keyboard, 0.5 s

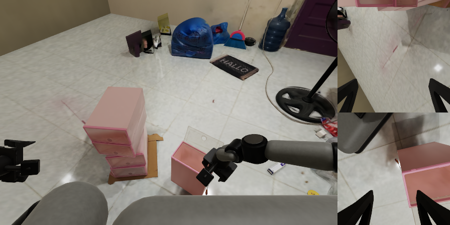R 171 629 277, -7 100 -6, -68 0 73, 53. L -497 533 306, 9 67 74, -7 75 -66, 89. Base. Camera 1047, 0 72 69, 100 1 0

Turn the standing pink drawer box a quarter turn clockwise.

B 23 -10 0.1
